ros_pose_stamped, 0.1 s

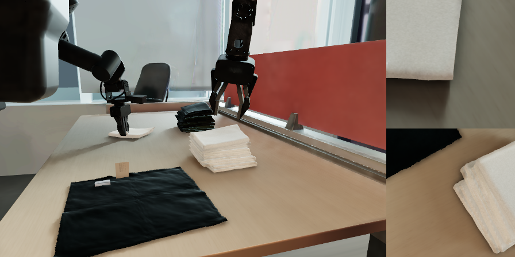R 405 -105 205, 0 29 -96, 89 -44 -14, 46. L 181 516 27, 9 2 -100, -56 -82 -7, 9. Camera 163 -649 296, 27 94 -22, 96 -28 0
right_pose: {position: {x: 0.4048, y: -0.1052, z: 0.2051}, orientation: {x: -0.845, y: -0.514, z: -0.075, w: 0.127}}
right_gripper: {position: 0.0455}
left_pose: {position: {x: 0.1813, y: 0.5165, z: 0.0271}, orientation: {x: -0.954, y: 0.296, z: -0.040, w: 0.025}}
left_gripper: {position: 0.0095}

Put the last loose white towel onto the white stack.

right_pose: {position: {x: 0.3906, y: -0.1330, z: 0.2123}, orientation: {x: -0.798, y: -0.588, z: -0.072, w: 0.111}}
right_gripper: {position: 0.0458}
left_pose: {position: {x: 0.1810, y: 0.5154, z: 0.0272}, orientation: {x: -0.954, y: 0.295, z: -0.040, w: 0.024}}
left_gripper: {position: 0.0000}
